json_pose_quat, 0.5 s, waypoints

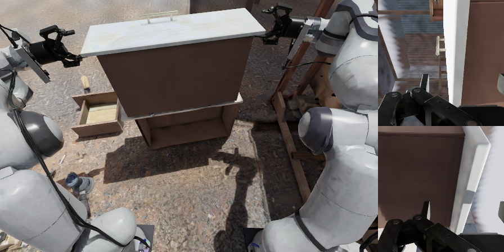R 764 -242 758, 26 97 2, 0 -2 100, 88. L 632 453 760, 41 -91 1, 1 -1 -100, 88. Camera 3 7 1111, 57 5 -82, 3 -100 -4
{"right": {"position": [0.764, -0.242, 0.758], "rotation": [0.090, 0.092, 0.694, 0.708], "gripper": 0.088}, "left": {"position": [0.632, 0.453, 0.760], "rotation": [0.149, -0.144, 0.688, -0.695], "gripper": 0.088}}

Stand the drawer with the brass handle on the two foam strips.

{"right": {"position": [0.753, -0.291, 0.759], "rotation": [0.095, 0.093, 0.701, 0.700]}, "left": {"position": [0.614, 0.496, 0.758], "rotation": [0.144, -0.147, 0.690, -0.694]}}
